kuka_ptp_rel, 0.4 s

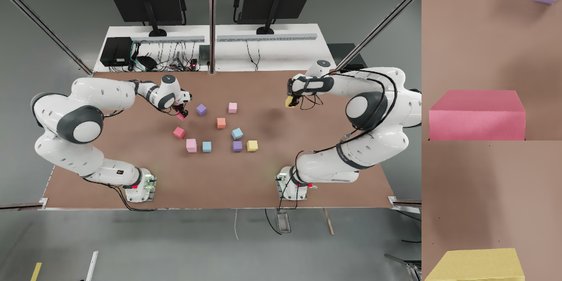R joints -12 9 6 -130 -3 141 -82, 541 -588 132, 2 -2 -100, 98 -20 2, 54. L joints -9 9 -24 -132 8 141 -4, 443 244 129, 1 2 -100, -58 -81 -2, 54. Camera -110 30 1031, 36 0 -93, -1 -100 0

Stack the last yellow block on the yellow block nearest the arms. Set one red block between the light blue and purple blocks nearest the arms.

R: PTP_REL {A1 -0.70, A2 0.05, A3 0.70, A4 0.04, A5 -0.05, A6 -0.11, A7 0.10}
R: GRIP(14.9)
L: PTP_REL {A1 0.10, A2 0.00, A3 -0.08, A4 0.14, A5 0.08, A6 -0.12, A7 -0.04}
L: GRIP(13.2)
